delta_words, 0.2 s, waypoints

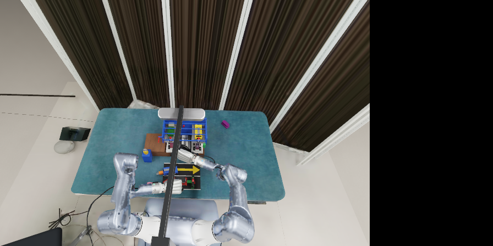R 0 1158 592, 1 70 71, -100 -1 3, 11, tips -18 100 100, -38 112 129, -34 77 77, -48 82 64, -65 80 58. L -59 1217 348, 1 97 26, 100 0 -4, 52, tips -4 92 125, 11 133 148, 13 82 72, 32 78 72, 49 80 66. Camera 1273, 0 82 57, 100 0 0

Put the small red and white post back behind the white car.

R right 1 up 3 near 2 tipright 1 close 10t500500500i500500500 L open 6t500500500i500499500
